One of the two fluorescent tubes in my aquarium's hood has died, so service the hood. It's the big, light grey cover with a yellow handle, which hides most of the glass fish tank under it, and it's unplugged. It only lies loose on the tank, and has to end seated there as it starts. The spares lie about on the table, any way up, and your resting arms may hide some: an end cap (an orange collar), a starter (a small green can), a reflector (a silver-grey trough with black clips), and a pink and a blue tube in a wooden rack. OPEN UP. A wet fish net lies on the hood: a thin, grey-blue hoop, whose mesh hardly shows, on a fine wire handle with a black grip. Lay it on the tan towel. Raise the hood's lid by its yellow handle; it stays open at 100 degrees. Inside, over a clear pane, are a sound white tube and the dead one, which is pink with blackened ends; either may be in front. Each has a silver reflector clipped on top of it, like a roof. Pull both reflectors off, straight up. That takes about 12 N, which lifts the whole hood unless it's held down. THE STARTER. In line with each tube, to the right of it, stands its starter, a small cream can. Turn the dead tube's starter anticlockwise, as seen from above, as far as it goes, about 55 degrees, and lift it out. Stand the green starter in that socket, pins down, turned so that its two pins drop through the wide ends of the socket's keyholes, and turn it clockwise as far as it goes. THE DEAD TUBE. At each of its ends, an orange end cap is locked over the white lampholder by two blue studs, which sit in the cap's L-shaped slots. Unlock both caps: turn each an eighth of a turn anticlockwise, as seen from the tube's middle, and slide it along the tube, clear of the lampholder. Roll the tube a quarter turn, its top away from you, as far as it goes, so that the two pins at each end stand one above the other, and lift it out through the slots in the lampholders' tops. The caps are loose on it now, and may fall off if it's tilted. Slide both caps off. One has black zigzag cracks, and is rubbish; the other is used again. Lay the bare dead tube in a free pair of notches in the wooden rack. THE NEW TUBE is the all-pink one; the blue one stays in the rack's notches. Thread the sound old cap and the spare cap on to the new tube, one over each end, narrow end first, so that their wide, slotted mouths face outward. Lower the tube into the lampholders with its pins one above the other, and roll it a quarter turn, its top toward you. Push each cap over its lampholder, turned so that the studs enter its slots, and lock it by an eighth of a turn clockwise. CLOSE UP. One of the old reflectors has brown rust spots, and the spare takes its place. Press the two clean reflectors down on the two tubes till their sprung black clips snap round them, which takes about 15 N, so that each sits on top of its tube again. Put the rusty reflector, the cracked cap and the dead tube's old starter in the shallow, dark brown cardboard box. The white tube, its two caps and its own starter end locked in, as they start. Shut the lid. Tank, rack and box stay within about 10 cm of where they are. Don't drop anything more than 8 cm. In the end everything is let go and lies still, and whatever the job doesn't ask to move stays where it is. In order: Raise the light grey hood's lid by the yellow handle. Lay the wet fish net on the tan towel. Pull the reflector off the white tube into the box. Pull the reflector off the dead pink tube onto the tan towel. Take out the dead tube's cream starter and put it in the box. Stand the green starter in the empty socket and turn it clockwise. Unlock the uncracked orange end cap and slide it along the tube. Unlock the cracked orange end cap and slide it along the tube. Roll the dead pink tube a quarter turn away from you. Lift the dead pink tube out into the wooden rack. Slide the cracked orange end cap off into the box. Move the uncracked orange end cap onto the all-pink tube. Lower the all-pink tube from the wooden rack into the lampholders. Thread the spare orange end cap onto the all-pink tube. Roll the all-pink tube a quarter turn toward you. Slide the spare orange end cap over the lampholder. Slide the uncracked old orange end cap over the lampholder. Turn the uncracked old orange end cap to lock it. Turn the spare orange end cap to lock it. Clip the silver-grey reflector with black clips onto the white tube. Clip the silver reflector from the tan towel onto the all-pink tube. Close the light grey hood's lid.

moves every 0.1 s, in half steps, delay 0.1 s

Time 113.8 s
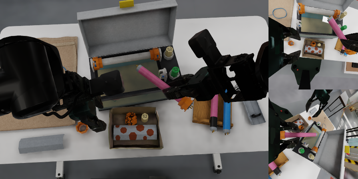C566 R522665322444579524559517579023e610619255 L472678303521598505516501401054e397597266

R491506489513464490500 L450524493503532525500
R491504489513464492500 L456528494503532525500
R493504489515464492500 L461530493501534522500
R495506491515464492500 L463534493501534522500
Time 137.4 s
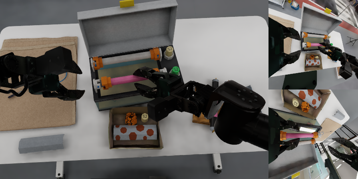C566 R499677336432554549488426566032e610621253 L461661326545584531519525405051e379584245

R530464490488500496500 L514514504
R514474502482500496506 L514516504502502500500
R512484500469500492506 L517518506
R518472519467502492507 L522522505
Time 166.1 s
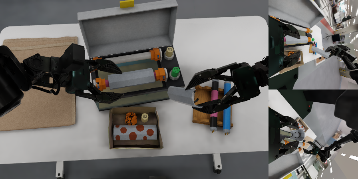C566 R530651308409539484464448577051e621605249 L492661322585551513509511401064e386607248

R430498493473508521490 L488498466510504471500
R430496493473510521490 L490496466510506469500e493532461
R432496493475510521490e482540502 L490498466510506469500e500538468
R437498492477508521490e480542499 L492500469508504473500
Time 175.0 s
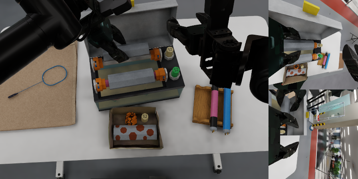C566 R534635367483544588598501518066e613607260 L493670356549587508519498402052e421599280

L501524494
L502518498
L502522498
L502522498
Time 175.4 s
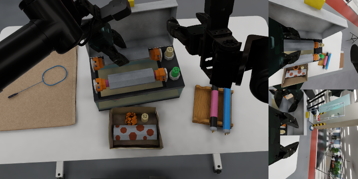C566 R534635367483544588598501518066e613607260 L493674356550586508519498402052e422601279

L501518496
L499522496
L499526496
L499528496
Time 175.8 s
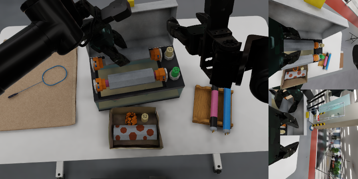C566 R534635367483544588598501518066e613607260 L494676357550586508519498402052e423602279

L497524496
L498514498
L500506500
L498506498
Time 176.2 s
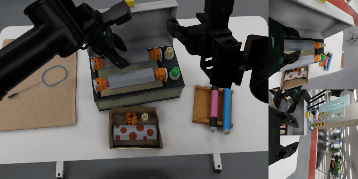C566 R534635367483544588598501518066e613607260 L493678356550586507519497402052e423603279

L498506498
L498506498
L498506498
L498506498
L498506498
L498506498
L498506498
L498506498
L498506498
L498506498
L498506498500500500514
L498506498500500500513
L498506498500500502511
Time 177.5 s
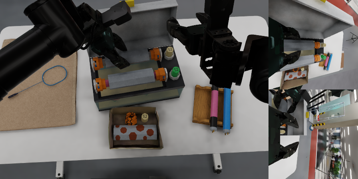C566 R534635367483544588598501518066e613607260 L493679356550586507519497402059e423603279

L500500500500500500505
hold
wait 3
R486500502 L484474496
R469500506 L469448492
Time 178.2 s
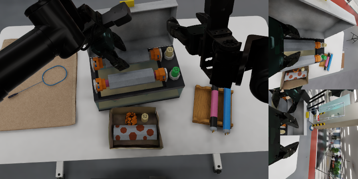C566 R533635368484543589598501518066e612607261 L493678355550587507519497402063e421602279

R461500505 L456434494
R463502505 L450452479
R463502505 L446474463
R461502505 L440486454
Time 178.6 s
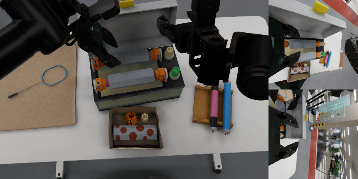C566 R525634369483543589598501518066e607609265 L484669351550586507519497402063e412598275

R477502503 L463492473
R477502505 L464494471
R473502506 L457490458
R459502505 L440488454
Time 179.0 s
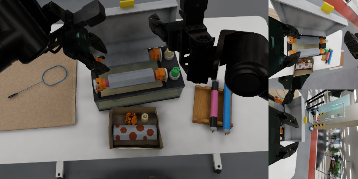C566 R519634370483543589598501518066e603610268 L476666343550586507518497402063e402597269

R477502503 L461494473
R477502503 L464494471
R473502506 L455492458
R461502505 L440490454
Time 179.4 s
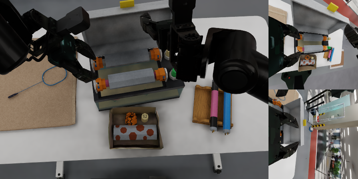C566 R514634371483543589598501518066e598611271 L467664336550586507519498402063e393596262

R477502503 L464494471
R477502503e477512507 L466492469
R471502506e470514510 L457490458e466500453
R461504505 L440488454e458498440
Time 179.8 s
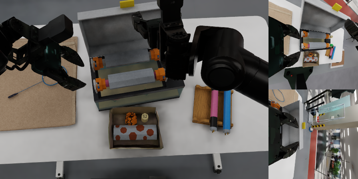C566 R508634372483543589598501518066e593612273 L459662329550586507519498402063e386594254

R479504503 L464494471
R479502503 L464494471
R471502506 L457490458
R463502505 L446490454
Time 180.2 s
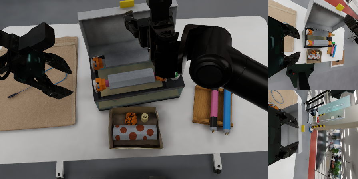C566 R502634373483543589598501518066e588613276 L450660321550586507519498402063e380593245

R477502503 L464494471
R484500502 L471496476
R483500504 L475494474
R481502504 L473496476
